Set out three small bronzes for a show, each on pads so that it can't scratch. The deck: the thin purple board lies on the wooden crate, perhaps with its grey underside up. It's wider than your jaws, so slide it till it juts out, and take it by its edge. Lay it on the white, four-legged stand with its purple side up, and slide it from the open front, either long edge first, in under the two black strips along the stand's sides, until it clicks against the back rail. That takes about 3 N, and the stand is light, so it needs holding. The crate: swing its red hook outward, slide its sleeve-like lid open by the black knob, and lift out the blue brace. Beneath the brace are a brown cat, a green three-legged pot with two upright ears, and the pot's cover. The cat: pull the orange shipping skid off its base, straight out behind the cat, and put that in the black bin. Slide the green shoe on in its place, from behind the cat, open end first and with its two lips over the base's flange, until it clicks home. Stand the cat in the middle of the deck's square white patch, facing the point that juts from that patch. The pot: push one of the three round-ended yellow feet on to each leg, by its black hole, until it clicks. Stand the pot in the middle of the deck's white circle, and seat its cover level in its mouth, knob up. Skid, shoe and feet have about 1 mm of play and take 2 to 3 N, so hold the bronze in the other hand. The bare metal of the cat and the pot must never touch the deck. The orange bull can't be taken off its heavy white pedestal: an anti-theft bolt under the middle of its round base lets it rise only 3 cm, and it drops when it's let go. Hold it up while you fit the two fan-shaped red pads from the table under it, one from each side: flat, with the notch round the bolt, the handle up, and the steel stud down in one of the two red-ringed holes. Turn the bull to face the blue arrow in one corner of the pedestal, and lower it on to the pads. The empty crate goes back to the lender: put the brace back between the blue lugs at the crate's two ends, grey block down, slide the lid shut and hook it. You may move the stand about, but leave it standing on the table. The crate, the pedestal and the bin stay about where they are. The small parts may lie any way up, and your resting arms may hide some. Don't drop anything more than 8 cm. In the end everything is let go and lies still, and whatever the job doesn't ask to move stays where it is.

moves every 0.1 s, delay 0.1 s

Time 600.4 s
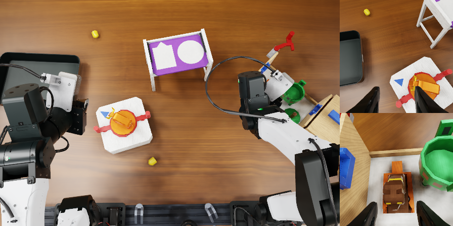C573 R578706331552564557569508428040 L446664307517570569597500477036

R510508522
R507503522502497500500
R505502522503497500500
R504501519502498500500
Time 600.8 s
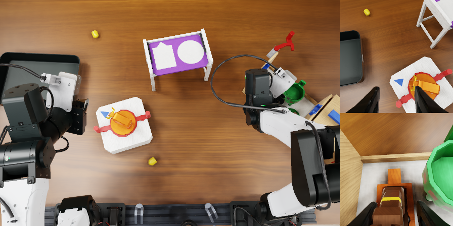C573 R582712335552564557570507429040 L446664307517570569597500477036

R504500518
R502497517
R501495516503498501500
R499497508502499500500
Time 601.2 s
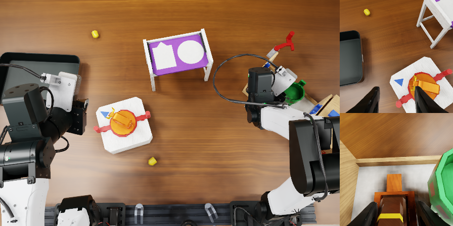C573 R584715338552564556570506429040 L446664307517570569597500477036

R498500501500499500500
R497500501
R497500501
R497500501
R497500501
R497500501500499500468
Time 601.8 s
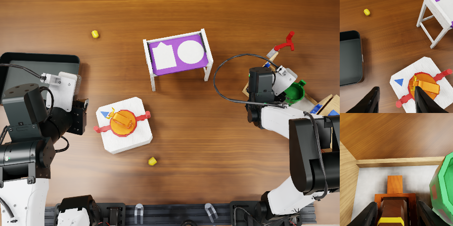C573 R584715338551564557571506429040 L446664307517570569597500477036

R498499501500499500468
R499500500500500500485
R499500500500500500485
R499500500500500500484
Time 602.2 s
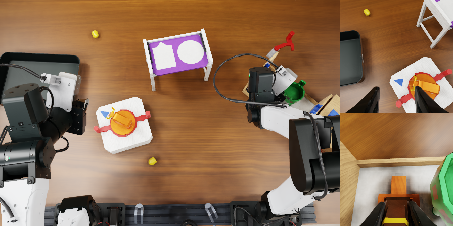C573 R584715338551564557571506430025 L446664307517570569597500477036

R499483504503500500490
R499467509505500500490
R500466506504500500490
R499466508505500500490
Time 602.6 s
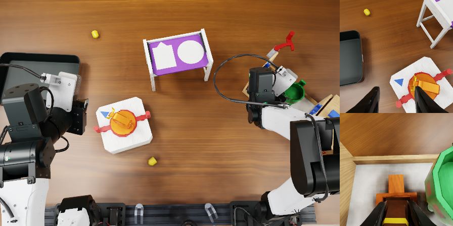C573 R585715336551566555571503429025 L446664307517570569597500477036

R499469508504500500490
R499472510505500500490
R499473513508500500490
R499473514509500501490
